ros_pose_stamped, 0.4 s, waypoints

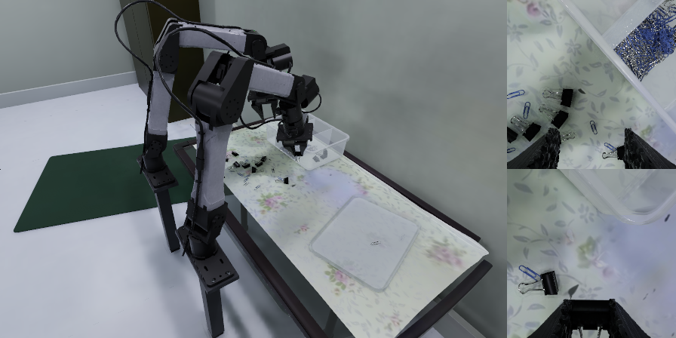R 380 -76 112, 30 6 -95, 70 -70 18, 23. L 383 98 161, 21 -4 -98, 73 -66 18, 40. Camera -153 -679 631, 42 69 -59, 85 -52 0
right_pose: {position: {x: 0.3797, y: -0.0763, z: 0.1124}, orientation: {x: 0.908, y: 0.389, z: 0.153, w: 0.032}}
right_gripper: {position: 0.0232}
left_pose: {position: {x: 0.3827, y: 0.0975, z: 0.1613}, orientation: {x: 0.906, y: 0.411, z: 0.088, w: 0.061}}
left_gripper: {position: 0.0403}

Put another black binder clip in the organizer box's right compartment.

right_pose: {position: {x: 0.4972, y: -0.0313, z: 0.1546}, orientation: {x: 0.735, y: 0.643, z: 0.210, w: 0.047}}
right_gripper: {position: 0.0000}
left_pose: {position: {x: 0.3104, y: 0.2008, z: 0.1342}, orientation: {x: 0.994, y: 0.107, z: 0.020, w: 0.013}}
